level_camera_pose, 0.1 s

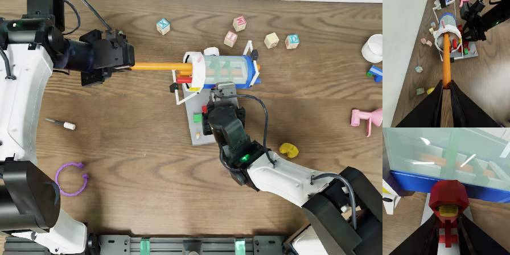R 93 755 327, -13 49 86, 99 -2 15, 27. L -121 623 349, 68 70 24, 8 26 -96, 15. Camera 856, 3 95 32, 100 -4 0
R523689332487549586599498515027 L470656337568570524508526404015

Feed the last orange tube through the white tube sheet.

R523689332488549586599498515000 L473656338568570524509525404000
